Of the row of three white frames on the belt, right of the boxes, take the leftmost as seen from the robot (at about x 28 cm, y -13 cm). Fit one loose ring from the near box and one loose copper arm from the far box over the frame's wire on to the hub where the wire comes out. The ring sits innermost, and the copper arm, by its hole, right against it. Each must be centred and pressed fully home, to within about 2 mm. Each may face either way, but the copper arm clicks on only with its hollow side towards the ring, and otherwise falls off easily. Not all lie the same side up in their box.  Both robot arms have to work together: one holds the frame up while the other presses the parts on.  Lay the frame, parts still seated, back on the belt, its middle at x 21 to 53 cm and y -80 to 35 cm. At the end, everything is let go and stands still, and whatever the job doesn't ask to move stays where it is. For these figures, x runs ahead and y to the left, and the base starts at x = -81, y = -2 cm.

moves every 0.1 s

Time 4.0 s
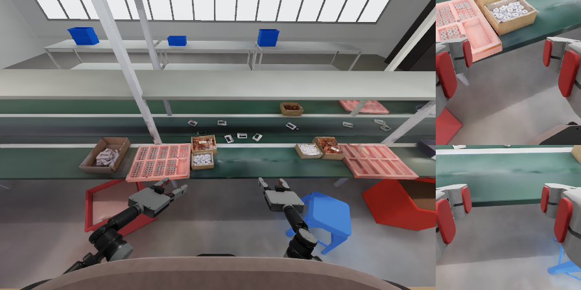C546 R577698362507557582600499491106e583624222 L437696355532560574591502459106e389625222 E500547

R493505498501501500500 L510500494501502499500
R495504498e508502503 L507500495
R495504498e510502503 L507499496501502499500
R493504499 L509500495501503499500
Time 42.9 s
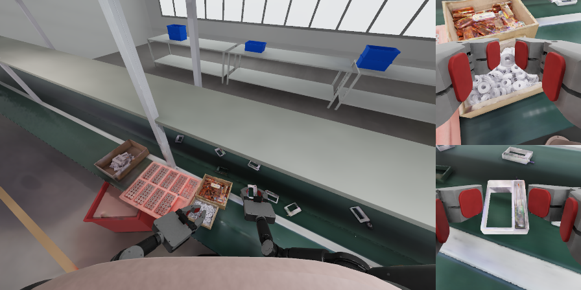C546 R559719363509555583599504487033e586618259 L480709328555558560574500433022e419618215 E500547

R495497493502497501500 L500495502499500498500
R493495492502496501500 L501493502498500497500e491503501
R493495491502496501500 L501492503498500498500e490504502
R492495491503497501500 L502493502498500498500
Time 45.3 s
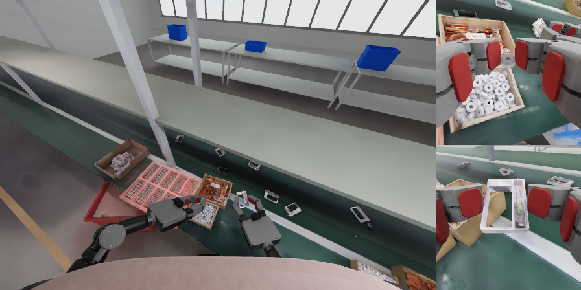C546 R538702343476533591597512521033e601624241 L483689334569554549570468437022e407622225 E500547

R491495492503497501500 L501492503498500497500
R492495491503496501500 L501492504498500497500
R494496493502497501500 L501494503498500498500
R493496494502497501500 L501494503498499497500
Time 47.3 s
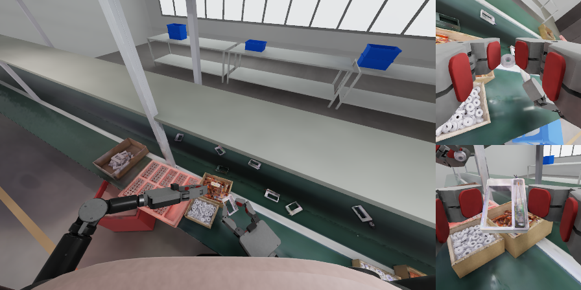C547 R515686324443506582582512556033e591624249 L484669336580544540560439448022e400625234 E500547

R491497496503496502500e504511503 L502493502498500497500e497511508
R492498495503496501500e503506503 L501495502499500498500
R491494495504495501500 L502496500498500499500
R490495495504495501500 L503496500499500498500
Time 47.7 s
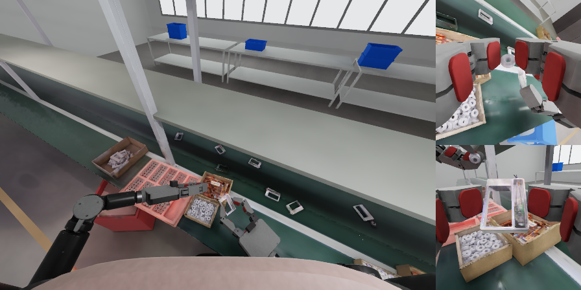C548 R514683319439501579579510561033e593625246 L487665333582543537557436449022e400627235 E500547

R490494495504495502500 L503495500
R490496495504495502500 L503496500499500499500
R491495496504496502500 L502496500498500498500
R492497496503496501500 L502498500
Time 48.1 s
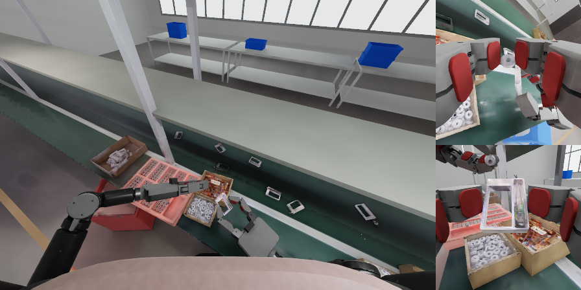C547 R508676321432496574573508568033e592624253 L486659337583542538556434451022e400626239 E500547

R492495496503496502500 L502498498
R492496497503496502500 L503499498
R493498497503496501500 L503500498
R494496497503497501500 L503499498
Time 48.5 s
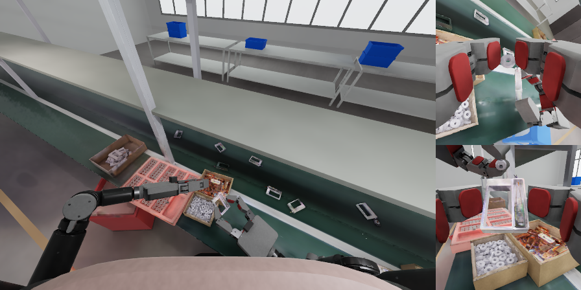C547 R506667319428491569568506573033e594620255 L488652336582542538556434451022e403623238 E500547

R494498497502497501500 L503499499
R494497498502497501500 L502499498
R495497499502498501500 L501499498
R496499499501499501500 L502499499499500499500
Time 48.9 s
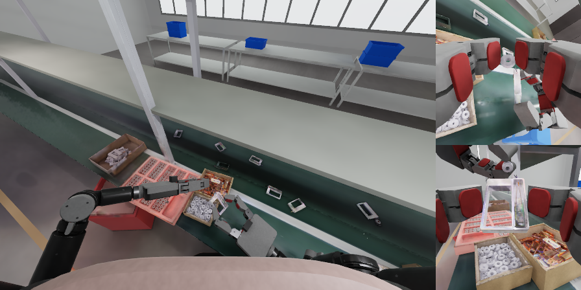C547 R503667316425489565565505575033e593622255 L488652333582542538556433451022e403625236 E500547

R497498499501498501500 L503499498
R497498500 L502499499
R497497501502499501500 L502499499
R497498500 L502499499
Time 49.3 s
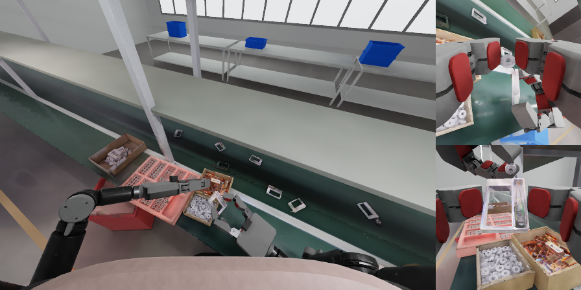C547 R501665316424487564564505577033e593621256 L489651333583542538556433452022e404625236 E500547

R497500500501499500500e500502502 L501500499e506502499
R498499500 L501499499
R498498500500499501500 L501499499
R498498500 L501500499
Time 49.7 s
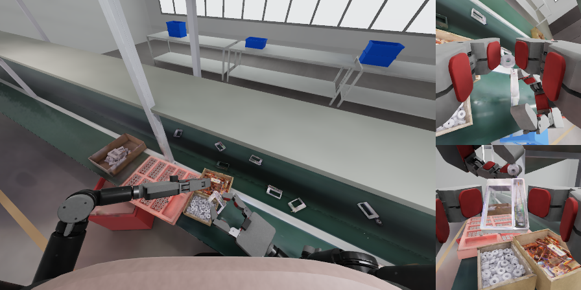C548 R498661316424486563563504577033e591619256 L488648332583542538556433451022e403623236 E500547

R498499500501499500500 L502500499
R498499500
R498499500 L501499499
R499500500501499501500
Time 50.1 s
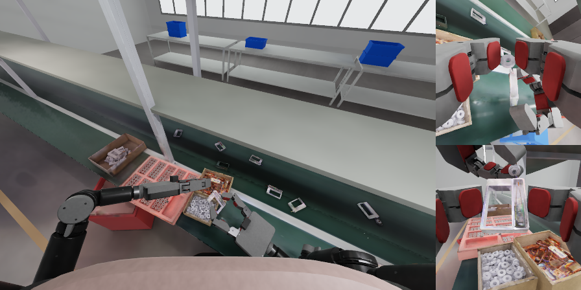C548 R498660316423485562562504578033e591619256 L488647332583542537556433452022e403623236 E500547

R499500500 L501500500500500499500
R499500501e499497501 L502501500e503497499
R499499501e499495501 L501500499e504495498
R498498501 L501498499
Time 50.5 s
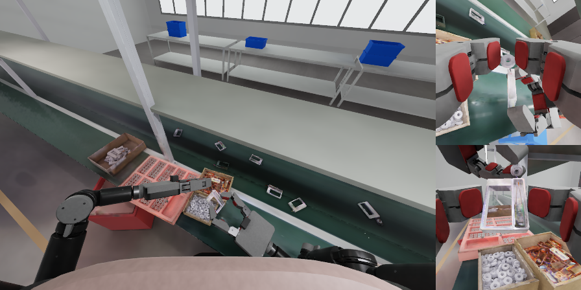C548 R497659316422484561561503579033e591618257 L489646331583541537555432451022e404623236 E500547

R498497501 L501498499
R499498500500499500500 L501499499
hold
hold
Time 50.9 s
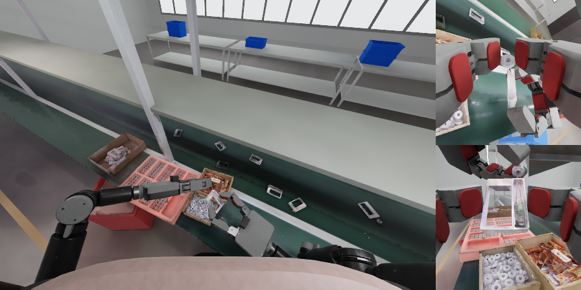C548 R496658316422484560561503579033e590618257 L489646331583541538555432451022e405623235 E500547

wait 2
L500499499
L501499498
L501499498
L500499498
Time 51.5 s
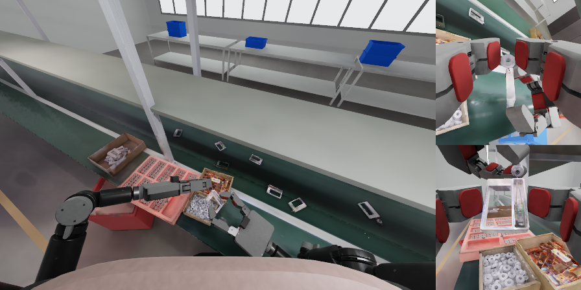C548 R496658316422484560561503579033e590618257 L489646331583541538555432451022e405623235 E500547

L500499498
L501500497
L501500497
L500499498
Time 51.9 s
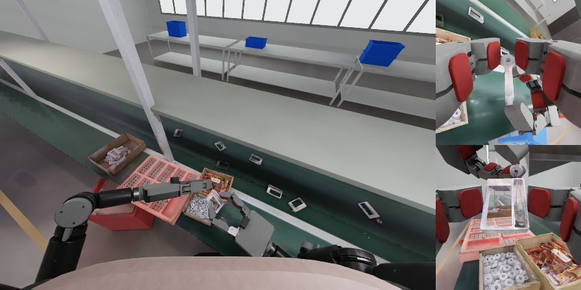C548 R496658316422484560561503579033e590618257 L489646330583541537555432451022e405623234 E500547

hold
hold
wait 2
L501500499
L502501499
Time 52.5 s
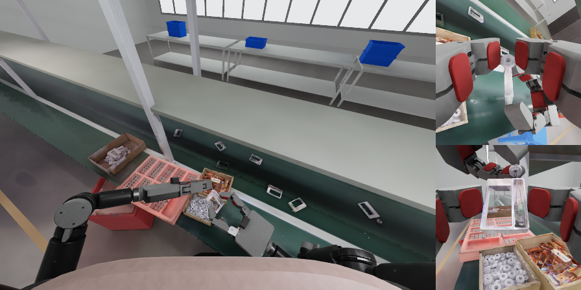C548 R496658316422484560561503579033e590618257 L489646329583541537555432451022e405623234 E500547

L502502499
L502501499
L501501499
L501501499
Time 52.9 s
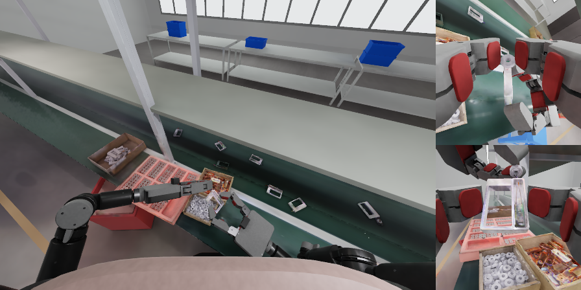C548 R496658316422484560561503579033e590618257 L490646329583541538555432451022e406623233 E500547

L502501499
L502501499
L502501499
L501501499
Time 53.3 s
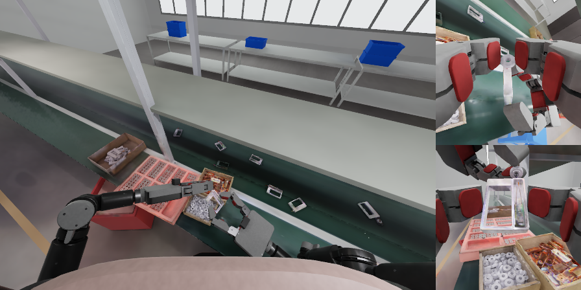C548 R496658316422484560561503579033e590618257 L491647328583541538555432451022e406623232 E500547

L501501499
L502501499
L502502499
hold
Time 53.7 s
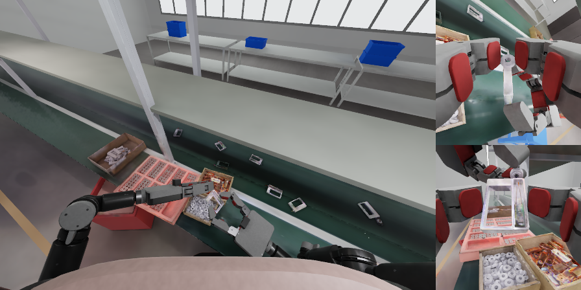C548 R496658316422484560561503579033e590618257 L491648328583541538555432451022e407623232 E500547

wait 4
L501500500
L502501499
L502501499
L501501499
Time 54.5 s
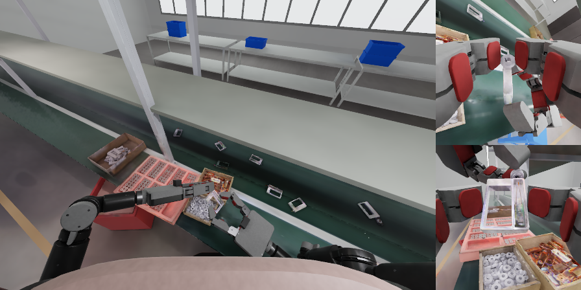C548 R496658316422484560561503579033e590618257 L492648328583541538555432451022e407623231 E500547

L501500500
L501501500
L501501499
L502501499
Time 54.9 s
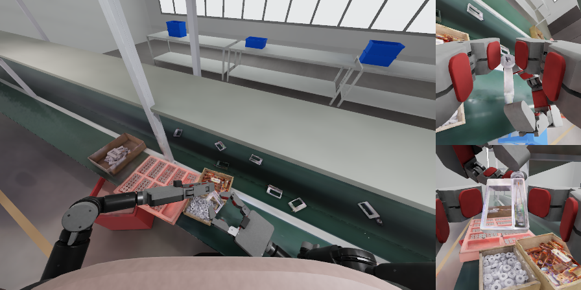C548 R496658316422484560561503579033e590618257 L492649328583541538555432451022e407623231 E500547

L502501499
L501501499
L501501499
L502501499
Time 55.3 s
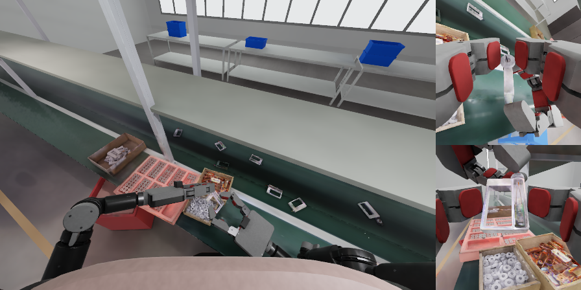C548 R496658316422484560561503579033e590618257 L493650327583541538555432451022e408623230 E500547

L502501499
L502501499
L502501499
L500500500
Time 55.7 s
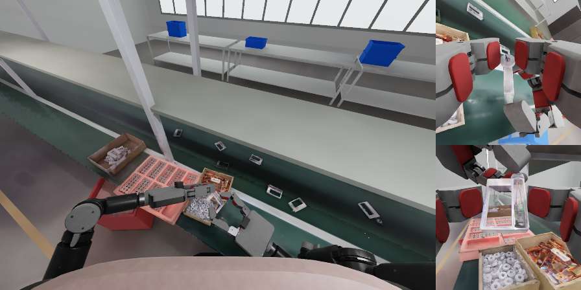C548 R497659316422484560561503579033e590618257 L493650327583541538555432451022e408623230 E500547

L500500500
hold
hold
hold
L500500500500500500515
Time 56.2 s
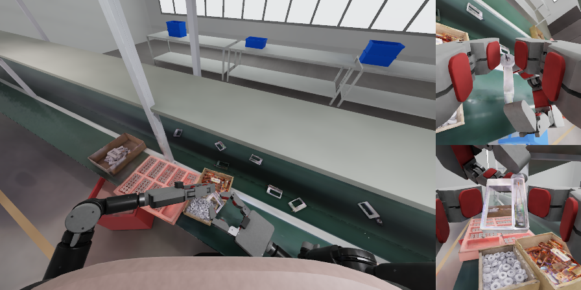C548 R497659316422484560561503579033e590618257 L493650327583541538555432451028e408623230 E500547

L500500500500500500515
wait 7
L500499500
L500498500
L499498500
hold
hold
hold
hold
hold
L499497502
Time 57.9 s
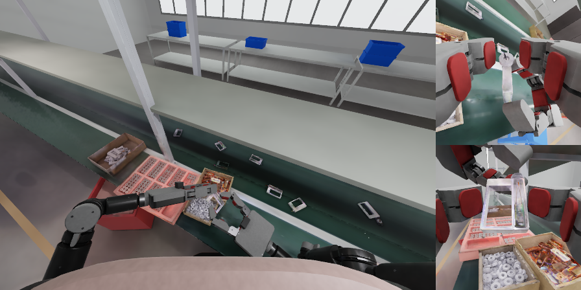C548 R497659316422484560561503579033e590618257 L493650327583541537555432451038e408623230 E500547

L497495503
R501499500 L494494506
R502499499 L493493508501500501500
L495495506
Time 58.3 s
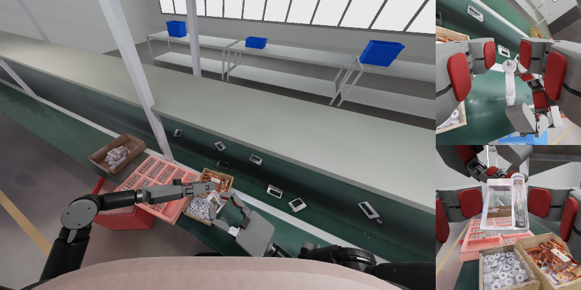C548 R497658315422484560561503579033e590618258 L491648329583541538555433451038e407623233 E500547

R505500498 L498502506502500502500
R509499496 L499508509502500503500
R510500495 L499509510502500504500
R509500495 L498508510503500504500
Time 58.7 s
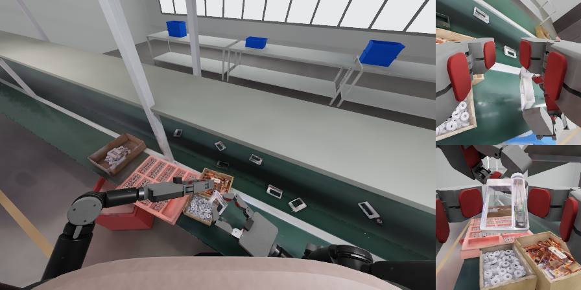C548 R500658314422484560561503579033e588617258 L490651333581544539559437449037e407623235 E500547

R509500495 L499508509503500503500
R509500495 L500510508503500503500
R510500495 L501510508503500503500
R510500495 L501510508502500504500
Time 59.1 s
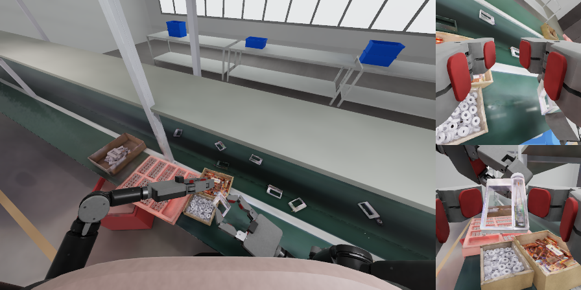C548 R504658312422484560561503579033e587617258 L490656337579546541562442447038e407623236 E500547

R510500495e495500498 L501510508502500504500
R510500494e495500498 L501510508503500503500
R506500494 L500507506502500502500
R507500496 L500507505502500503500
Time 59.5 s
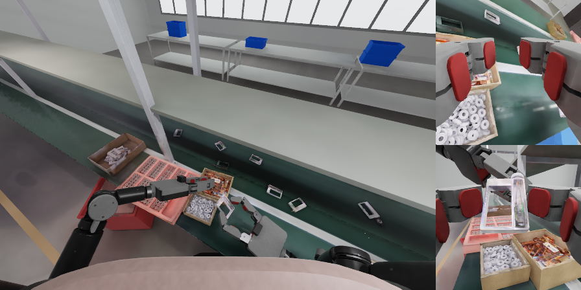C548 R508658310422484560561503579033e587617258 L490660340576548543565447445037e408623237 E500547

R509500495 L500509508503500503500
R510500494 L501510508502501503500
R510500494 L501511507502501504500
R510500495 L500510508503500504500
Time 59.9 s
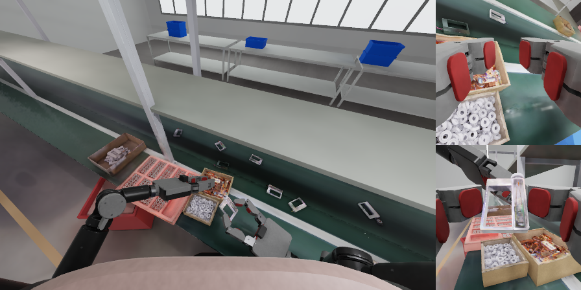C548 R512658307422483560561503579033e588618257 L490665343574551544567453442037e409622238 E500547

R510500495 L501510508503500503500
R508500496 L501507506
R507500496 L501508505502500503500
R509500495 L501510507503500504500
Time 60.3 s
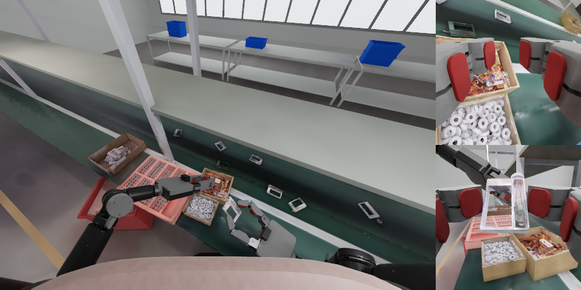C548 R515658306422483560561503579033e589618257 L490669347572552547569458441037e409622239 E500547

R509500495 L502510507503500504500e496500502
R509500495 L501511507503500504500e495500502
R510500494 L501511507503500504500
R509500495 L501511506503500504500
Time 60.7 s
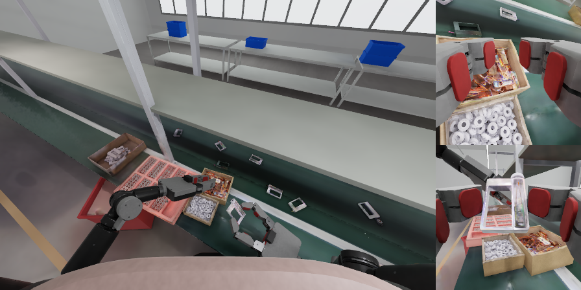C548 R519658303422483560561503579033e591619256 L491674350568554549571465439037e410622239 E500547

R507500496e498501496 L503510505503500503500
R504500497e497501496 L504512504503500504500
R503501498 L504512503503501505500
R504500498 L504513503503501505500e500500500
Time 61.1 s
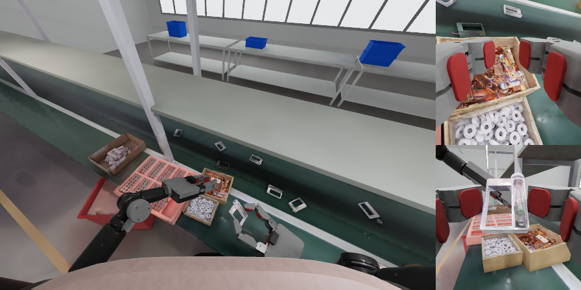C548 R522658303422484561561503579033e591619255 L492679352565556552573473437037e412622239 E500547

R504500498 L504512504504500504500e500500499
R503500498 L504508501502500503500
L503509501502500503500
L504510503504500504500
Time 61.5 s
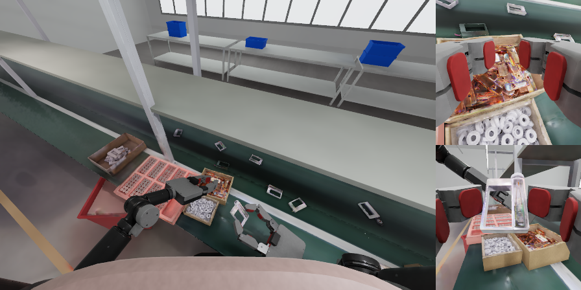C548 R523658302422484561561503579033e592620254 L493683353562557555575480436037e413622239 E500547

L504513502503500505500
L505512501503500504500e501500501
L505510502503500504500e498500501
L503510501502501504500
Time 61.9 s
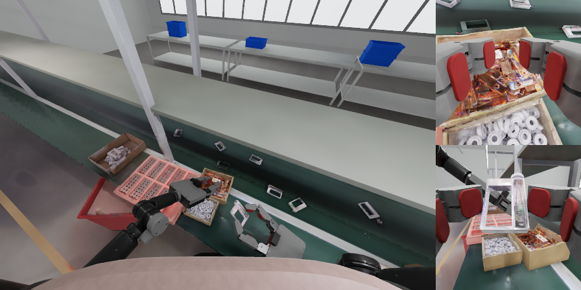C548 R523658302422484561561503579033e592620254 L495688354558558557575488436037e415621238 E500547

L503508501502500503500
L503507501503500503500
L504507501
L502507501501500502500e498500502
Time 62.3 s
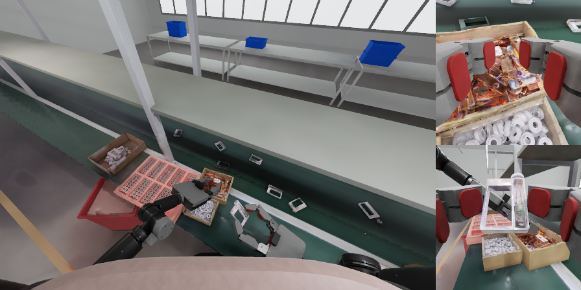C548 R523658302422484561561503579033e592620254 L497692354556558559576492435037e418621238 E500547

L501505501502500503500
L503504500502501503500
L501505500
L502504501501500501500
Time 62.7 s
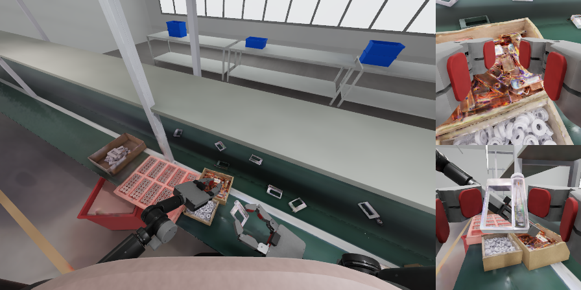C548 R523658302422484561561503579033e592620254 L497694355554559560576496435037e418621238 E500547

L501504501
L501503501501500501500e496500502
L501503501e496501502
L502502501501500502500
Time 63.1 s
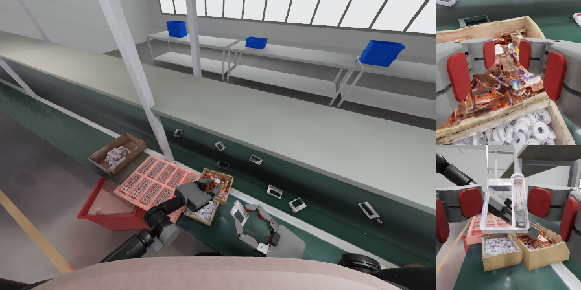C548 R523658302422484561561503579033e592620254 L498695355553559561576498435037e418621239 E500547

hold
L501501500501500501500e495501502
L501502500e494501502
L500502500
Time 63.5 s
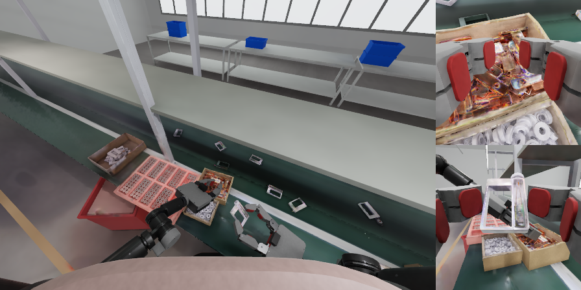C548 R523658302422484561561503579033e592620254 L498696355552559561576500435037e419621239 E500547

L500502501501500501500
L501502501
hold
L500501500501500501500e496500502
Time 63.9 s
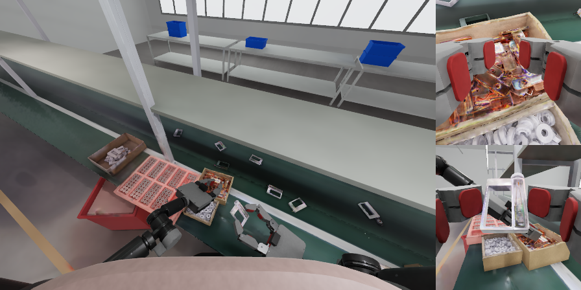C548 R523658302422484561561503579033e592620254 L499697356552559562576501435037e420620239 E500547

L501502501e497500503
L501503500
L500501501501500501500
hold
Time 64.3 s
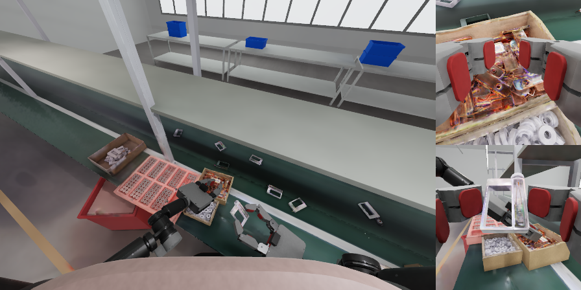C548 R523658302422484561561503579033e592620254 L499698356551559563576503435037e420620239 E500547

hold
hold
hold
L501501500
hold
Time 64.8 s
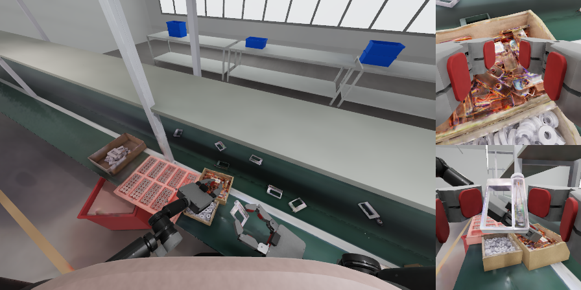C548 R523658302422484561561503579033e592620254 L499698356551559563576504435037e420620239 E500547

L501501500
L501501501
L501502500e495500505
L501502500e494500505
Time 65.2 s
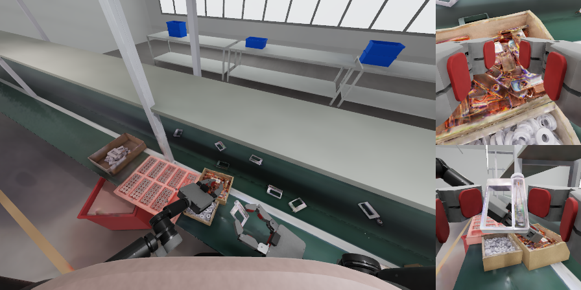C548 R523658302422484561561503579033e592620254 L500699356551558563576503435037e420620240 E500547

hold
L501501501
L501501501
L501501501
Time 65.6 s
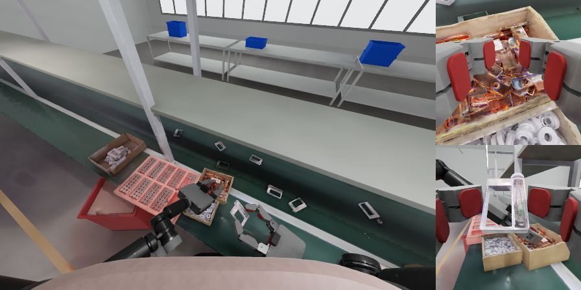C548 R523658302422484561561503579033e592620254 L500700356551559563576504435037e420620241 E500547

L501501501
L501502500
L501502500
Le496500505
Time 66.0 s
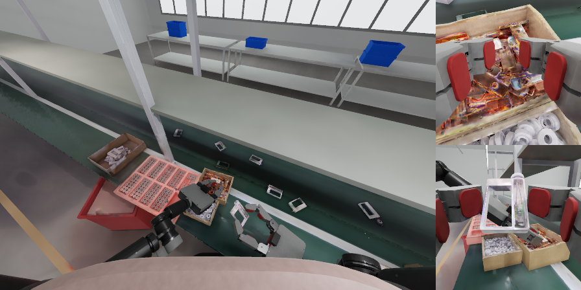C548 R523658302422484561561503579033e592620254 L500701356551559563576503435037e421619241 E500547

L501501501e495500505
L502501501
L502501500
L501501501
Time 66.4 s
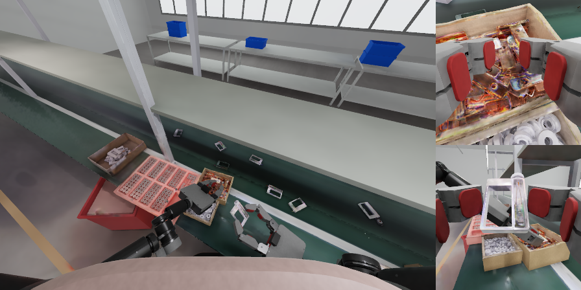C548 R523658302422484561561503579033e592620254 L501702356551559563576504435037e421619242 E500547

L501501501
L501501500
L501501500
L501501501
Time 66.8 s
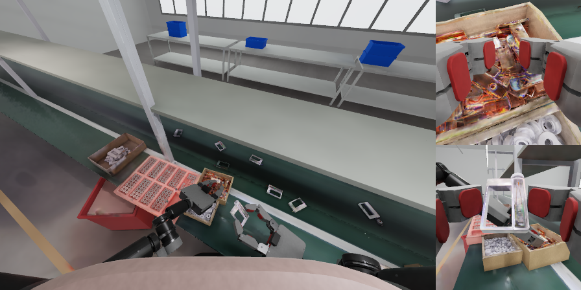C548 R523658302422484561561503579033e592620254 L501703357551559563576503435037e422619242 E500547

L501501501e498499504
L501501500e498499504
L501502500
L501502501
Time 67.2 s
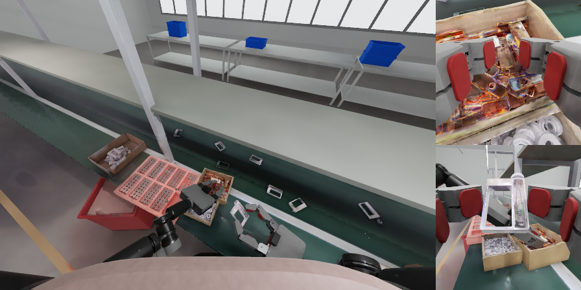C548 R523658302422484561561503579033e592620254 L501703357551559563576504435037e422618243 E500547

hold
L501500501
L501501500
L500502500
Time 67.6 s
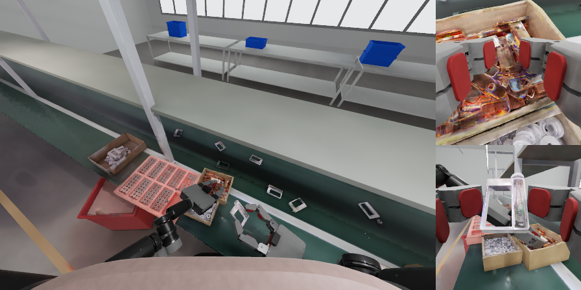C548 R523658302422484561561503579033e592620254 L502704357551559563576504435037e424618243 E500547

hold
L500500500
L500501500
hold
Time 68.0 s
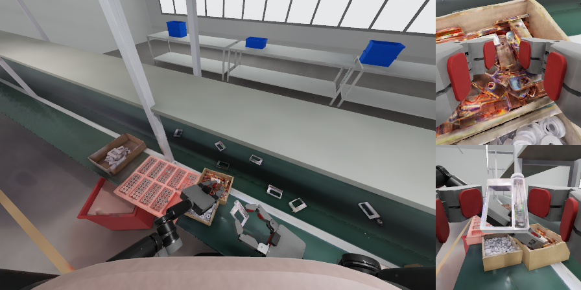C548 R523658302422484561561503579033e592620254 L502705357551559563576504435037e425617244 E500547

L501501500
L501501500
Le497500503
L500501500e497500503
